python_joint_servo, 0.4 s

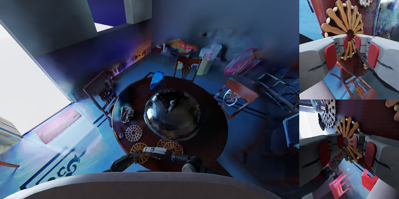R joints -101 100 -136 61 18 -17 -133, 316 21 30, 29 68 -67, -29 -60 -74, 33. L joints -55 -100 123 -76 11 6 -67, 292 86 25, 51 -54 -67, 43 -51 74, 31. Torso joints 265. Base. Camera 79 -1 950, 66 0 -75, 0 -100 1
right.servo_j([-1.769, 1.742, -2.380, 1.069, 0.315, -0.297, -2.316])
right.gripper.move(0.033)
left.servo_j([-0.955, -1.744, 2.141, -1.332, 0.197, 0.111, -1.172])
left.gripper.move(0.031)
torso.move(0.265)
base.move(0.000, 0.000, 0.000)

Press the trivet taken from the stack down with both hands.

right.servo_j([-1.764, 1.739, -2.384, 1.059, 0.321, -0.292, -2.320])
right.gripper.move(0.034)
left.servo_j([-0.956, -1.744, 2.140, -1.327, 0.196, 0.105, -1.170])
left.gripper.move(0.033)
